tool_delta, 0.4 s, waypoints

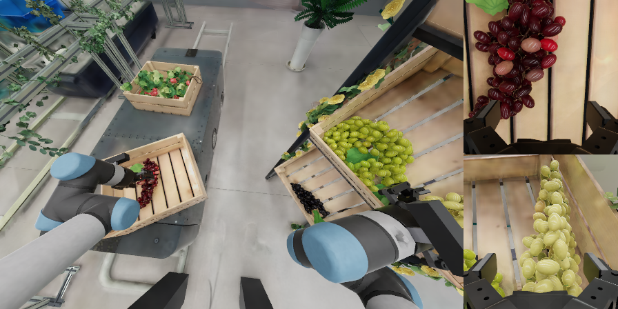R 431 297 6, 97 13 19, 19 4 -98, 85. L -419 612 151, 5 99 9, 91 -8 40, 85. Camera 763, 0 90 44, 100 0 0

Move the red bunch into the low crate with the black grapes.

R500500500500500500501 L499468531511490530501
